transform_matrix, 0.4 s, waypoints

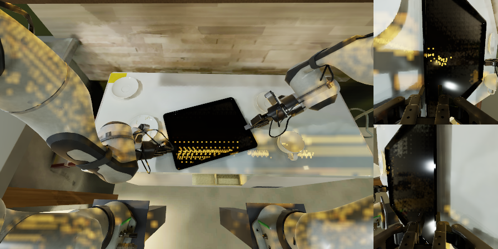R 408 -272 22, -23 73 -65, 19 -62 -76, 24. L 293 97 22, 23 -73 -64, 18 -61 77, 24. Camera 84 19 709, 44 2 -90, 2 -100 -1
right matrix: 0.954 0.190 -0.233 0.408 0.301 -0.617 0.727 -0.272 -0.005 -0.764 -0.646 0.022; gripper: 0.024
left matrix: 0.955 0.183 0.235 0.293 0.298 -0.611 -0.733 0.097 0.009 0.770 -0.638 0.022; gripper: 0.024

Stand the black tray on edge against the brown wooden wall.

right matrix: 0.955 0.191 -0.229 0.412 0.298 -0.613 0.732 -0.276 -0.001 -0.767 -0.642 0.032; gripper: 0.000
left matrix: 0.956 0.189 0.224 0.295 0.293 -0.613 -0.734 0.101 -0.002 0.767 -0.641 0.034; gripper: 0.000
